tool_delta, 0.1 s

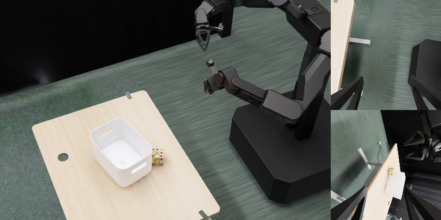R 193 1562 1914, 10 44 -89, -4 -89 -44, 58. L 216 1584 1647, -27 87 42, 84 1 54, 74. Base. Camera 1799, 0 73 69, 100 0 0

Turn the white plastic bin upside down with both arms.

R500500500500500500501 L500500500500500500501 B510501501
